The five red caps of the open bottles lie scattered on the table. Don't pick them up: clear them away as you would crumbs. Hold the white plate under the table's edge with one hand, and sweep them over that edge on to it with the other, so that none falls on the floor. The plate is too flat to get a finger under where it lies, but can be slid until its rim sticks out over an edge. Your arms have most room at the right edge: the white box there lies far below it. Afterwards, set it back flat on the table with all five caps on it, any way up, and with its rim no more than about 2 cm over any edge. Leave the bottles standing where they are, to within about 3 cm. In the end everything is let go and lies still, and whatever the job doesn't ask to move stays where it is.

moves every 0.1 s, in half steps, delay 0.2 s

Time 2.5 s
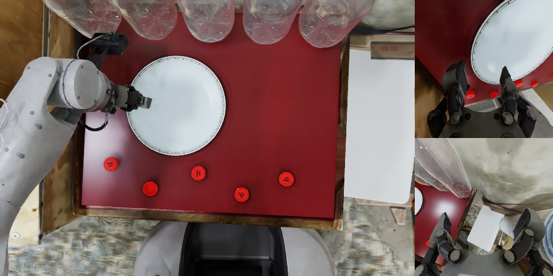C586 R586686284477558578596499529121e582678164 L449744269523597498597477490061e404658202

hold
L498506500
L498510498500500502500
L498512496
L502512496500498502500
L498514496
L500512496500498502500
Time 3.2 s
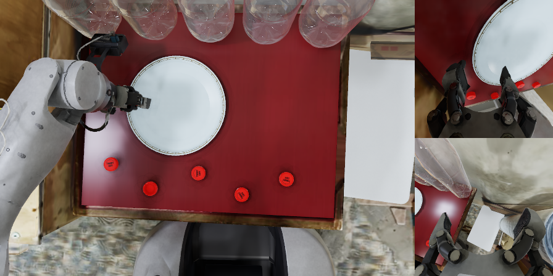C586 R586686284477558578596499529121e582678164 L448745269522597498597478491061e404658202

L500512496
L502514496500498504500
L500514496e498496506
L502510496e498494506
L496508500
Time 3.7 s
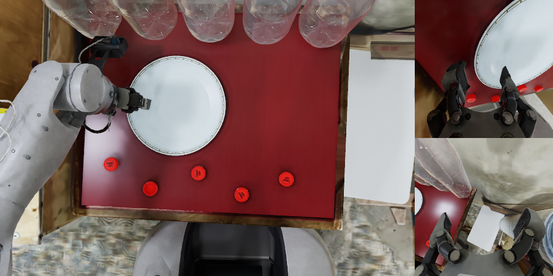C586 R586686284477558578596499529121e582678164 L448748269520598499598480492061e405659202

L496508500
L500508500
L502508500
L502508500
L500500500
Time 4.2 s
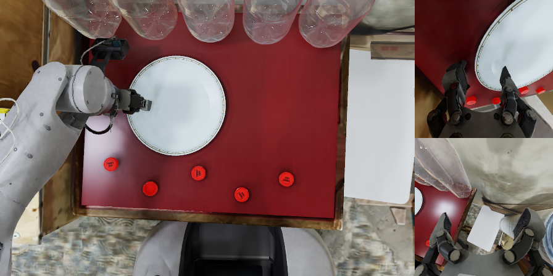C586 R586686284477558578596499529121e582678164 L447750269520598499598480493061e405659203

L500500500
hold
hold
R498508492498502506460 L504496500500502498500
R499516484495502512460 L508490498500504496500
R500534468491506524460 L516488499499504490500
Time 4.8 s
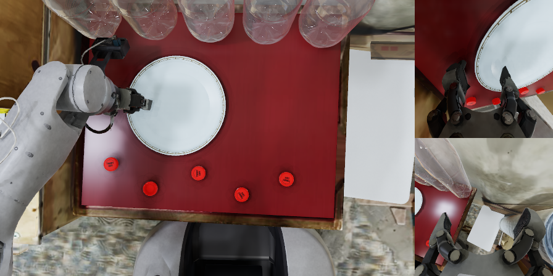C586 R586686284477558578596499529115e582678164 L448750269520598499598480492061e405659203

R500550456488508533460 L520492499499502488500
R497570438484510545460 L528494499499498486500
R498580426479512553468 L538494496499500482500
R500586420477514557484 L548494495497500478500
R500586422479514557495e491490447 L552496495497498480500
